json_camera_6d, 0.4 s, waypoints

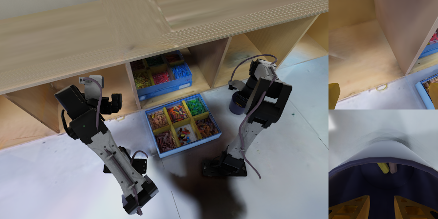R 408 -43 934, 0 53 85, 71 -60 37, 24. L -231 -51 670, 1 -45 89, 100 1 0, 94. Camera 872, -2 -50 -87
{"right": {"position": [0.408, -0.043, 0.934], "rotation": [-0.703, -0.602, 0.379, 0.711, -0.596, 0.374], "gripper": 0.024}, "left": {"position": [-0.231, -0.051, 0.670], "rotation": [0.011, -0.891, -0.454, 1.000, 0.013, 0.000], "gripper": 0.094}}

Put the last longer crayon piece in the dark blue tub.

{"right": {"position": [0.370, -0.063, 0.869], "rotation": [-0.745, -0.584, 0.323, 0.666, -0.680, 0.306], "gripper": 0.011}, "left": {"position": [-0.231, -0.051, 0.670], "rotation": [0.012, -0.890, -0.455, 1.000, 0.014, 0.000], "gripper": 0.094}}
